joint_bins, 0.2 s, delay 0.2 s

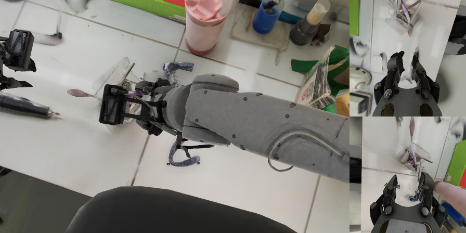R joints 16 -82 -31 -95 -9 -8 28, 351 133 146, 6 54 -84, 98 14 15, 58. L joints -49 -47 107 -93 39 -26 43, 337 377 149, 10 -56 -82, -98 -18 0, 20. Camera 187 16 1004, 18 6 -98, 29 -96 0

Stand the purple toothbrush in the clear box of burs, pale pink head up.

130 132 128 123 130 130 129 124 128 128 128 128 128 128 128 43
